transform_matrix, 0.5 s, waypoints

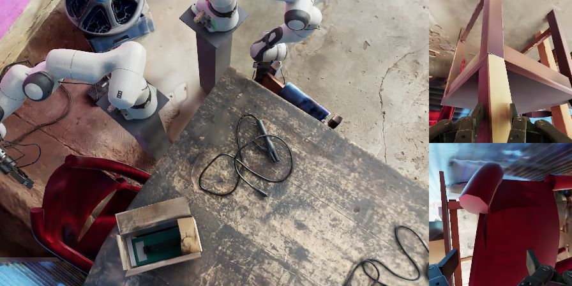R -135 -855 -75, 91 -1 -43, -43 1 -91, 88. L 316 212 -363, 43 -64 -64, 83 55 0, 39. Camera 671 -555 2015, -15 18 -97, 75 66 0
right matrix: -0.012 -0.425 0.905 -0.135 -1.000 0.009 -0.009 -0.855 -0.005 -0.905 -0.425 -0.075; gripper: 0.088
left matrix: -0.353 0.833 0.425 0.316 0.534 0.553 -0.640 0.212 -0.769 0.001 -0.640 -0.363; gripper: 0.039

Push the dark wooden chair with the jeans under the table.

right matrix: -0.013 -0.424 0.905 -0.135 -1.000 0.009 -0.009 -0.855 -0.004 -0.905 -0.424 -0.075
left matrix: -0.327 0.847 0.420 0.299 0.506 0.532 -0.679 0.149 -0.798 -0.009 -0.603 -0.355; gripper: 0.038
